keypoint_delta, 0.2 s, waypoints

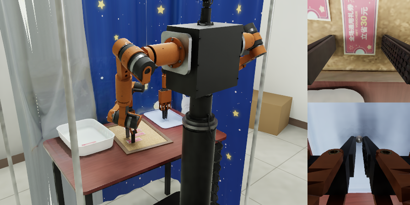R 76 770 1834, 0 100 1, 87 -1 49, 9. L -136 784 1523, 1 100 1, 49 0 -87, 63. Camera 804, 0 34 94, 100 0 0

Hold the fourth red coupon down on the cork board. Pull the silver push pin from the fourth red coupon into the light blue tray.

R505508509503499502496500498 L504500502500501494496500503
